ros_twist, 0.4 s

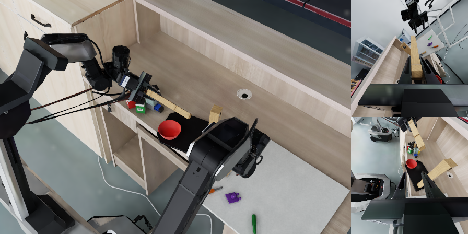R 399 -184 223, 20 92 -33, 96 -12 23, 35. L 428 28 242, 7 -100 -5, -76 -2 -66, 18. Camera -151 -547 1073, 50 43 -75, 65 -76 0

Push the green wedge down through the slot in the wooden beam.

right_twist: {linear: {x: -0.004, y: -0.095, z: -0.065}, angular: {x: -0.46, y: 0.39, z: -0.35}}
right_gripper: {position: 0.036}
left_twist: {linear: {x: 0.031, y: -0.006, z: -0.016}, angular: {x: 0.08, y: -0.57, z: 0.16}}
left_gripper: {position: 0.000}
